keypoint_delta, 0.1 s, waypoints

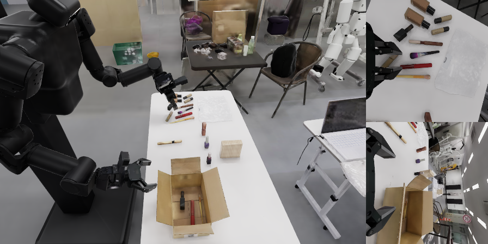R -111 741 546, 91 29 30, 30 7 -95, 107. L -54 779 1079, 26 96 10, 37 -1 -93, 31. Camera 860, 0 64 77, 100 0 0

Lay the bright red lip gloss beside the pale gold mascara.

L510503492493502503495502494
